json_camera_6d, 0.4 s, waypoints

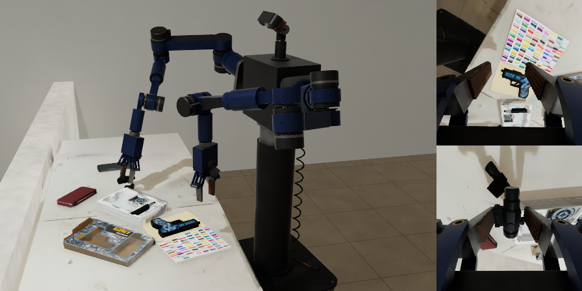R -376 136 1920, -20 97 11, 75 23 -62, 45. L -42 169 1588, 0 94 34, -63 26 -73, 53. Base. Head -8 55. Camera 853, 0 -94 -34
{"right": {"position": [-0.376, 0.136, 1.920], "rotation": [0.629, 0.038, 0.777, 0.752, 0.226, -0.619], "gripper": 0.045}, "left": {"position": [-0.042, 0.169, 1.588], "rotation": [0.780, 0.213, -0.588, -0.625, 0.264, -0.734], "gripper": 0.053}, "base": [0.000, 0.000, 0.000], "head": [-0.138, 0.959]}

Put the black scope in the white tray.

{"right": {"position": [-0.382, 0.170, 1.828], "rotation": [0.571, 0.062, 0.818, 0.795, 0.207, -0.571], "gripper": 0.033}, "left": {"position": [-0.042, 0.169, 1.588], "rotation": [0.780, 0.215, -0.588, -0.626, 0.265, -0.733], "gripper": 0.054}, "base": [0.000, 0.000, 0.001], "head": [-0.137, 0.956]}
